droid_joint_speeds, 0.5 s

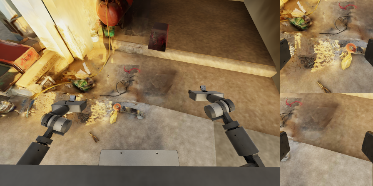R joints 111 -91 73 76 -10 -53 -158, 613 -386 574, 72 0 -70, 0 -100 0, 86. L joints -77 -91 104 -101 21 45 -21, 560 414 533, 73 4 -68, 2 -100 -4, 86. Torso joints 411. Base. Camera 150 -2 1244, 56 0 -83, 1 -100 0

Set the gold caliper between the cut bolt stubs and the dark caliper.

[0.00, 0.00, 0.00, 0.00, 0.00, 0.00, 0.00, 0.00, 0.00, 0.00, 0.00, 0.00, 0.00, 0.00, 0.00, 0.00, 0.000, 0.050, -0.009, -0.082]
